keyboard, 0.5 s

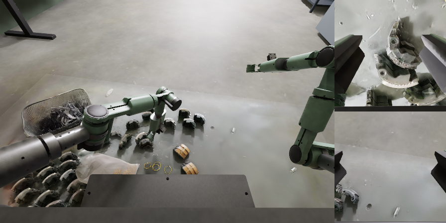R 422 454 629, -2 66 75, 100 1 1, 75. L -73 801 480, -15 99 -5, -55 -13 -82, 54. Base. Camera 921, 0 77 64, 100 0 0

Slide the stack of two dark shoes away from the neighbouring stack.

R> a2 r2 s1 L> a18 f22 i2 l5 x7 B 0 0 -0.1
